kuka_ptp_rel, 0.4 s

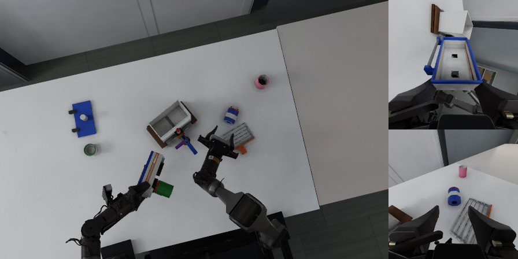R joints 43 116 -53 93 -59 -29, 405 -215 74, 72 -52 -46, -62 -78 -10, 66. L joints -5 67 -39 -73 54 -2, 257 111 234, 41 -78 -47, 36 -34 87, 76. Camera 237 -64 1499, 15 -3 -99, -22 -98 0

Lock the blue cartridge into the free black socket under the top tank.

R: PTP_REL {A1 -1.42, A2 2.05, A3 -0.88, A4 -1.03, A5 0.74, A6 0.73}
R: GRIP(66.3)
L: PTP_REL {A1 0.01, A2 -0.04, A3 0.05, A4 0.00, A5 -0.09, A6 -0.10}
L: GRIP(34.7)
